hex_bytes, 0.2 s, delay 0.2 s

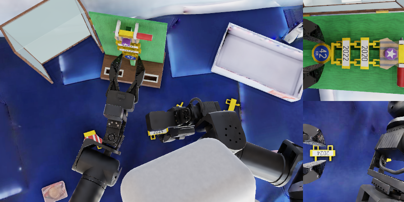R 24 1067 111, -42 90 -6, -15 0 99, 31. L -64 987 322, 19 0 98, 98 -1 -19, 46. Camera 1132, 0 98 19, 100 0 0

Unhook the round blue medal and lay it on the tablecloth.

800800800800800800A6B8037F67F5800800800A0B
